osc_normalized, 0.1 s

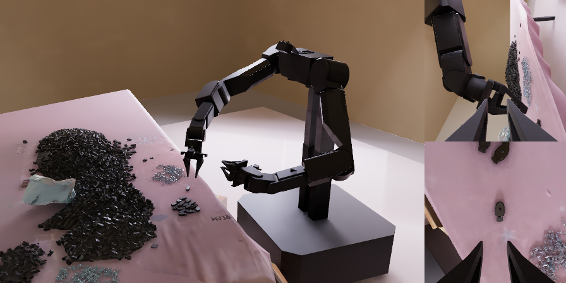R 546 105 46, 22 30 -93, 88 -48 5, 29. L 427 151 89, 41 -90 11, 9 -8 -99, 23. Camera 1043 1681 791, -33 -88 -34, -94 35 0

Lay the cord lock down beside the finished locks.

[0.005, 0.004, 0.008, 0.000, 0.000, 0.000, 0.40, 0.000, 0.000, 0.000, 0.000, 0.000, 0.000, 0.52]
